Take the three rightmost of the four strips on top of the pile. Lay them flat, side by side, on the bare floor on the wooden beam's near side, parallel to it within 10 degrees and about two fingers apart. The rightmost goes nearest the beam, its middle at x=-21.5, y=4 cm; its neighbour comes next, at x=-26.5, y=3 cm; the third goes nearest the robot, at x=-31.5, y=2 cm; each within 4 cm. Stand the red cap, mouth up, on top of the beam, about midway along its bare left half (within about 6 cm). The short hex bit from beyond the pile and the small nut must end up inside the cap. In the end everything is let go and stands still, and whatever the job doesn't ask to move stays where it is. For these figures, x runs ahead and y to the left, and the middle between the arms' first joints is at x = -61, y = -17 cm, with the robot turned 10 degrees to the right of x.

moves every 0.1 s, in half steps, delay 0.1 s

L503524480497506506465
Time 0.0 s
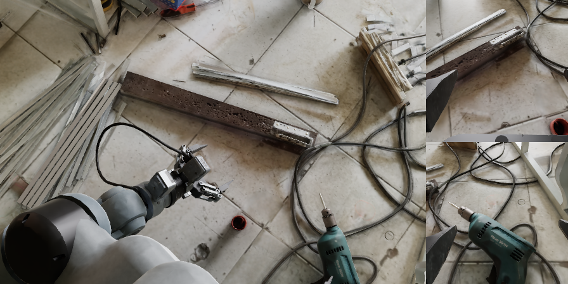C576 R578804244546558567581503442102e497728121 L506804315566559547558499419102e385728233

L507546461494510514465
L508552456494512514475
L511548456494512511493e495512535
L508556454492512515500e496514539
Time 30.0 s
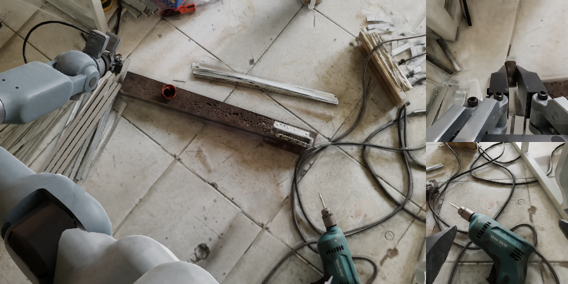C576 R578804244546558567581503442102e497728121 L438842396514588545590508458011e387713310

L567490467479500504490e517516509
L566492462476500504490e522520512
L570492464477500502490
L566492468479500504490
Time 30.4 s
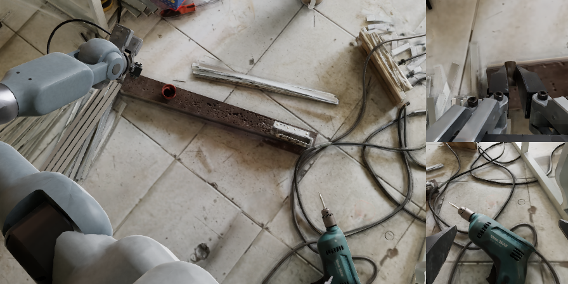C576 R578804244546558567581503442102e497728121 L450840388510595529590504457011e391716313

L568498461476498504490e536518527
L563496465479498504490e540494545
L536496485491502503490
L523500489
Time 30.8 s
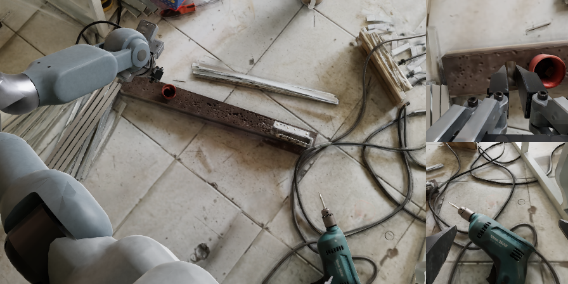C576 R578804244546558567581503442102e497728121 L461840381508598516591500458011e397718318

L526506481
L538506476e515492519
L530504480e515484524
L517502489
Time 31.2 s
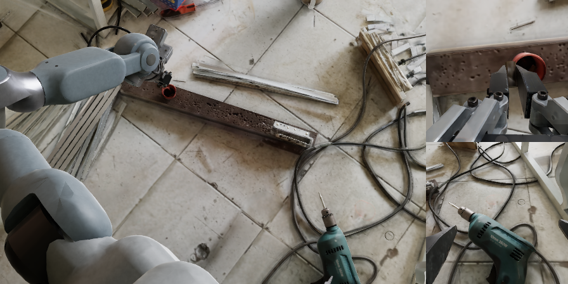C576 R578804244546558567581503442102e497728121 L466841378507598516591500458011e398717320

L517502489
L517502489
L517502489e512486519
L517502489e513482523
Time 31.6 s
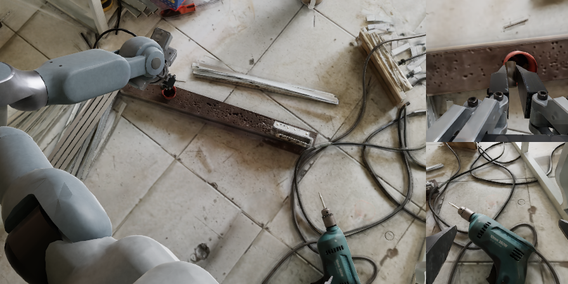C576 R578804244546558567581503442102e497728121 L469841375508598516591500459011e400716322

L513500493
L509502495
L506502497
L503502497e505496509
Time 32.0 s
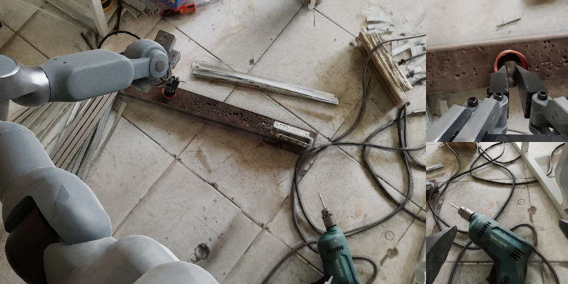C576 R578804244546558567581503442102e497728121 L470841375507598516591500458011e401714324

L504500499e504494507
hold
hold
hold
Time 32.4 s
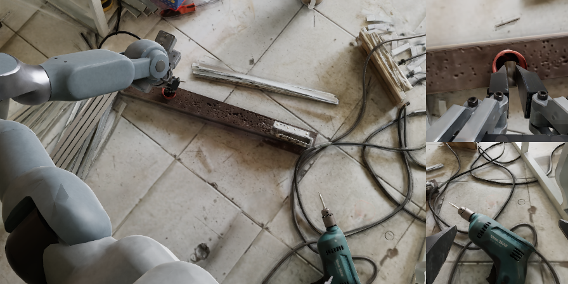C576 R578804244546558567581503442102e497728121 L470841375507598516591500458011e401714324

hold
hold
L501508499
L500514500
L500516500
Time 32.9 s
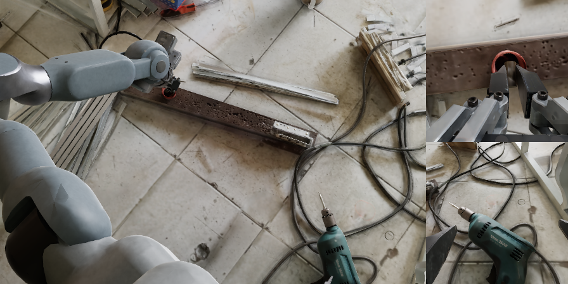C576 R578804244546558567581503442102e497728121 L471842374507598516590500457011e402714324

L498516504
L500512503e514494515
L499510501e512488516
L496508504
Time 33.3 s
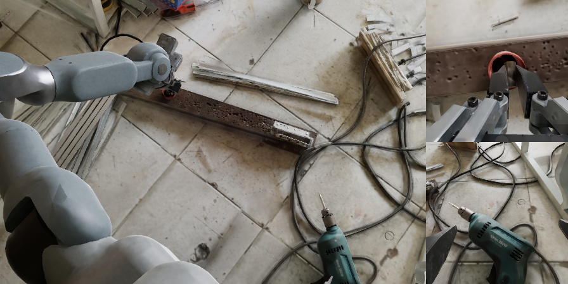C576 R578804244546558567581503442102e497728121 L471845374508598516590500457011e403715325

L497504503499498501514
L499502501499498501508
L500500500500500500505
hold
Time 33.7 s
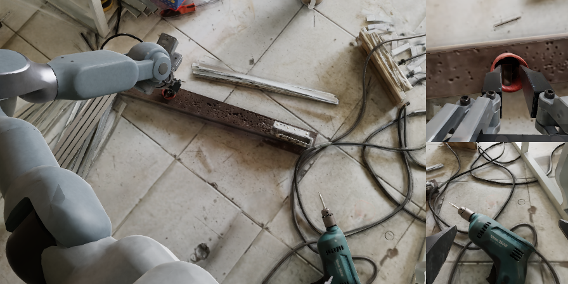C576 R578804244546558567581503442102e497728121 L471845375507599516591500458019e404715326

hold
hold
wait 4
L476476487499502501500
L456452473496502501500
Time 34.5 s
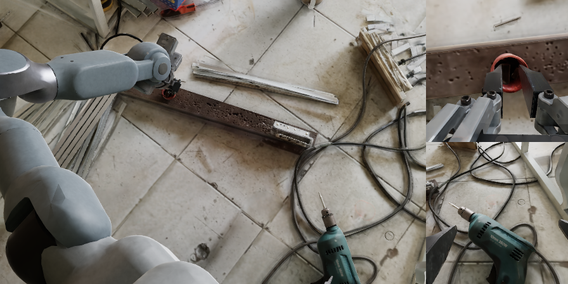C576 R578804244546558567581503442102e497728121 L469844374507599515590500457018e402712326

L442466467494504503500
L446490460494506503500
L443504454494504503500
L439504459494504503500
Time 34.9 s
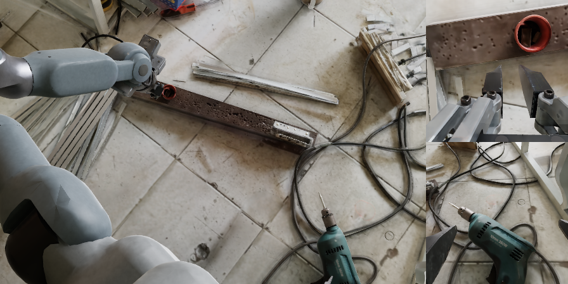C576 R578804244546558567581503442102e497728121 L457839367506599512589500455018e396702326

L436504458494504503500
L436504458496504504500
L438506457494504505500
L439504456493504504500
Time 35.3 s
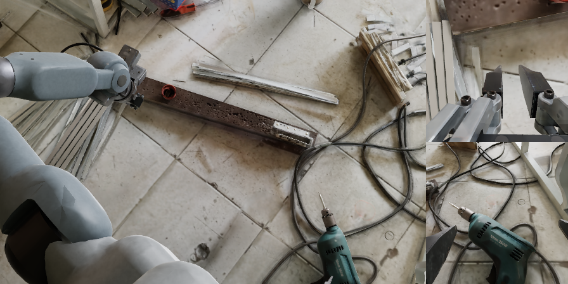C576 R578804244546558567581503442102e497728121 L444840359504600508588500453018e392694325

L438504460494504503500
L435504460494504503500
L435504457493504504500
L435504460494504505500
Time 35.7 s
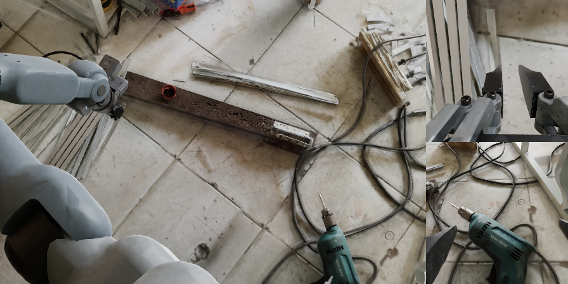C576 R578804244546558567581503442102e497728121 L433841352503600504587500451018e390688325

L438506460496504504500
L439510459494504503500
L442510461494504503500
L460506478
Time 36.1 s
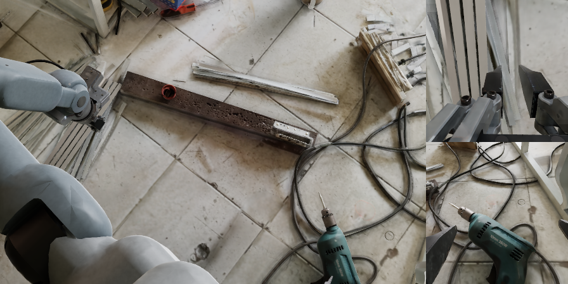C576 R578804244546558567581503442102e497728121 L420842344501600500585499448018e389683324

L465508483
L471510484
L467512482
L475510488
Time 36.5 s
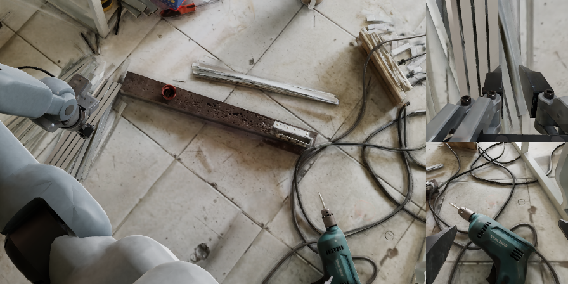C576 R578804244546558567581503442102e497728121 L414844340500600500585500448018e389682324

L480508491
L485506490
L486506491
L486506491
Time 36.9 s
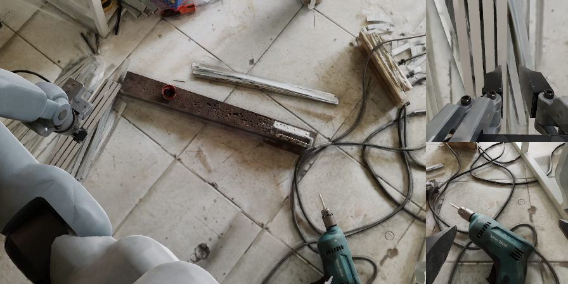C576 R578804244546558567581503442102e497728121 L411845338500600500585500448018e389682324

L487506493
L489506491
L493506496
L497504497
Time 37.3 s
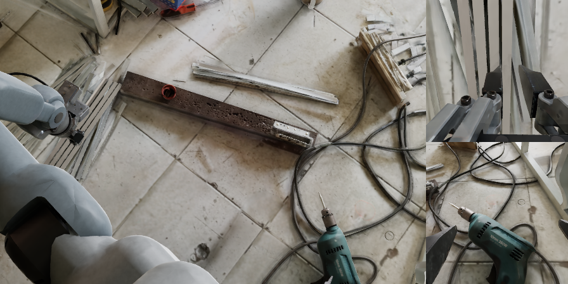C576 R578804244546558567581503442102e497728121 L409846337500600500585500448018e389683324

hold
hold
L500514497
L500528497
L500530497
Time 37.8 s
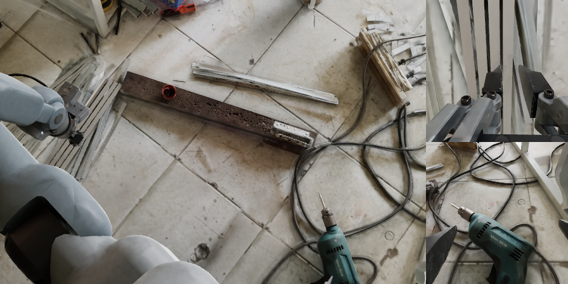C576 R578804244546558567581503442102e497728121 L409849337500600500585500448018e389685324

L499524501
L498516504
L501510504
L503506503
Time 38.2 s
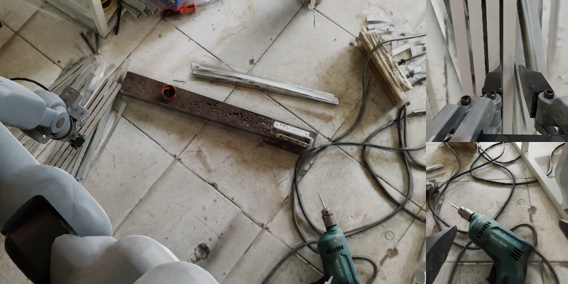C576 R578804244546558567581503442102e497728121 L408852337500600500585500448018e389689323

L504504502
L504504502500498500495
L504504502500498500495
L503502503
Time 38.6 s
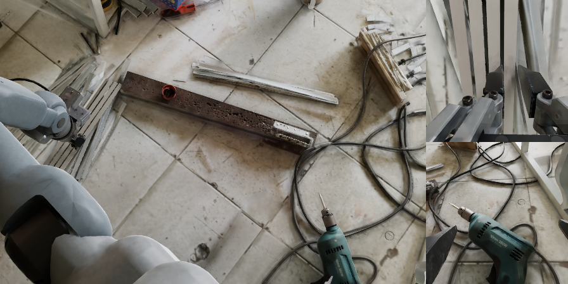C576 R578804244546558567581503442102e497728121 L408853336500600500585500448014e389689323

L504502504
L504502504500500500494
L503502503500500500494
hold
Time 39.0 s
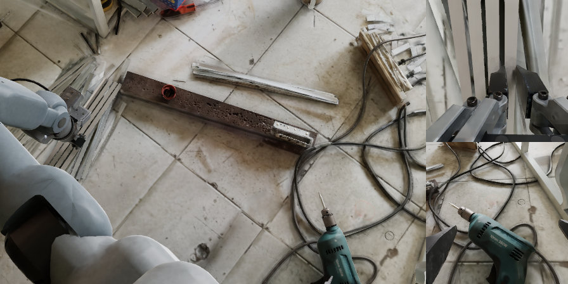C576 R578804244546558567581503442102e497728121 L408853337500600500585500448012e389689323

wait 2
L503490500500500500504
L501480499
L500448500
L499424499
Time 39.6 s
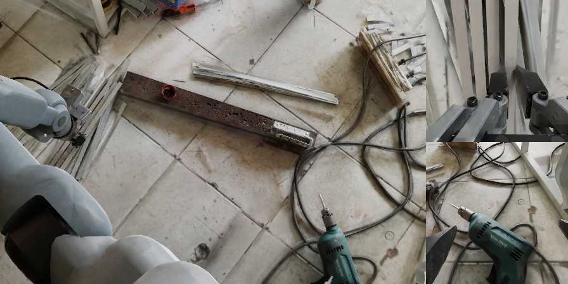C576 R578804244546558567581503442102e497728121 L409850337500600500586500448011e389687324

L497448497
L500486489
L500502489
L496500493
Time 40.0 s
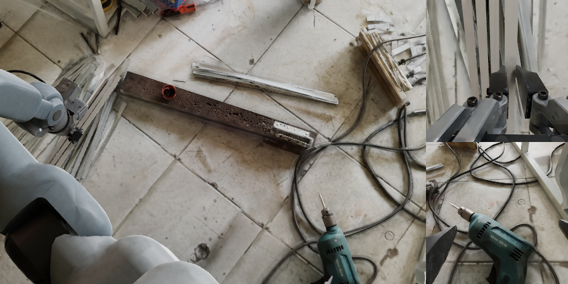C576 R578804244546558567581503442102e497728121 L409842338500600500585500448011e389678325

L495500494
L495500494
L494500497
hold
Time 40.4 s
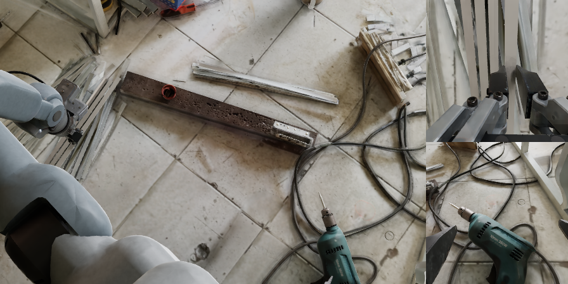C576 R578804244546558567581503442102e497728121 L409842337500600500585500448011e389678325

hold
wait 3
L530492499500504500500
L559484499500510500500
L575482504502512496500
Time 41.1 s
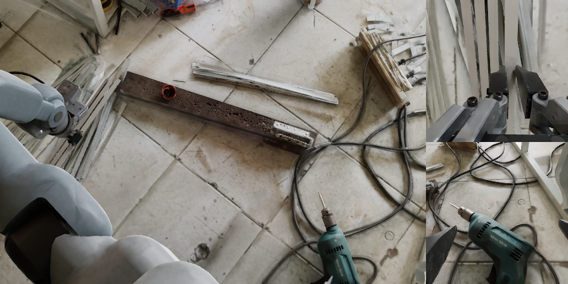C576 R578804244546558567581503442102e497728121 L412841336498600499584501446011e389679325

L576490505502522496500
L574496502500534497500
L588498503499538496500
L585498503500536497500
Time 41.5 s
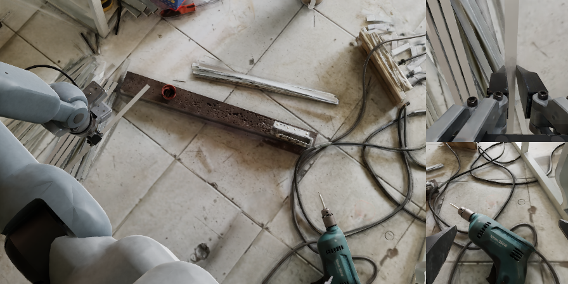C576 R578804244546558567581503442102e497728121 L425839336499600499570500428011e389682325

L588498503502536496500
L585498503502538496500
L586500504502536496500
L586502504502536496500
